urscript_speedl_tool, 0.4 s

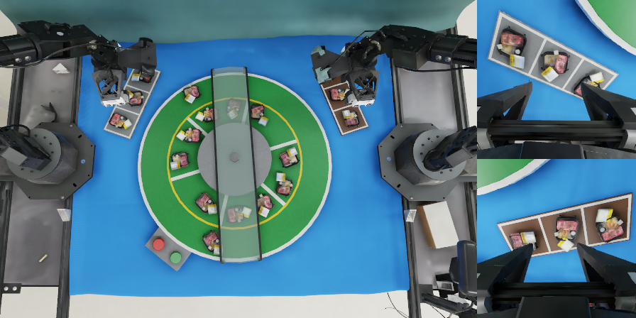R 282 727 354, 2 100 -3, -10 3 99, 56. L -297 721 357, 1 100 0, 13 0 -99, 64. Camera 795, 0 97 23, 100 0 0

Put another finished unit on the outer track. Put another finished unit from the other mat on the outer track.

speedl(in_tool([0.001, 0.000, 0.001, 0.00, 0.00, 0.00]), a=5) # right
rq_move(44) # right
speedl(in_tool([0.001, -0.002, 0.001, 0.00, 0.00, 0.00]), a=5) # left
rq_move(9) # left
